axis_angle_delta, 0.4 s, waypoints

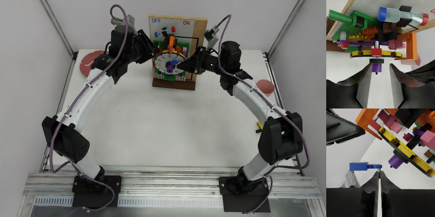R 401 -41 307, 48 87 -16, 59 -45 -67, 5. L 435 67 341, 81 -43 -40, -10 -78 62, 31. Camera -169 18 962, 49 2 -87, 1 -100 -1

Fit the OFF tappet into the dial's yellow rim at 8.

right position: -3.3 -1.9 -9.4; rotation: -0.92 0.01 0.40 15.9; gripper: 0.0
left position: -3.0 -1.9 -4.0; rotation: 0.65 -0.36 -0.66 27.4; gripper: 4.4
